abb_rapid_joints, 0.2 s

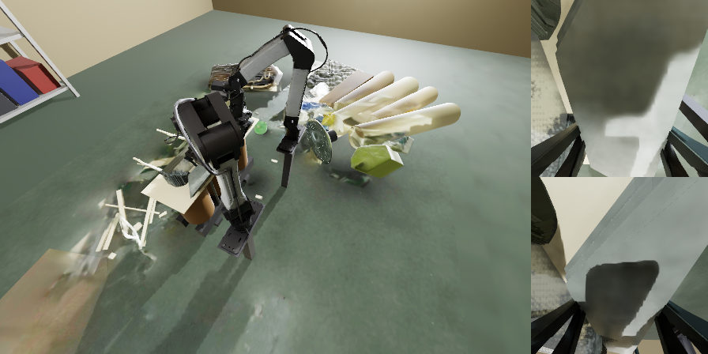R joints 23 86 52 -49 -12 114, 235 -113 471, 3 24 -97, -100 1 -3, 76. L joints -30 93 59 -56 -2 61, 237 119 468, 2 2 -100, -100 1 -2, 76. Camera -187 459 1076, 25 -53 -81, -90 -43 0
T_ROB_R: MoveAbsJ [23.1,86.3,52.3,-48.7,-12.1,114.0], vmax, fine, tool0;
T_ROB_R: g_MoveTo 76.0;
T_ROB_L: MoveAbsJ [-30.0,92.8,59.1,-55.9,-1.8,60.7], vmax, fine, tool0;
T_ROB_L: g_MoveTo 75.9;

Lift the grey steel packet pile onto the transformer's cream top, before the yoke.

T_ROB_R: MoveAbsJ [22.6,85.5,52.1,-47.0,-10.8,113.9], vmax, fine, tool0;
T_ROB_R: g_MoveTo 35.8;
T_ROB_L: MoveAbsJ [-30.1,91.6,59.7,-54.3,-0.6,61.1], vmax, fine, tool0;
T_ROB_L: g_MoveTo 34.7;
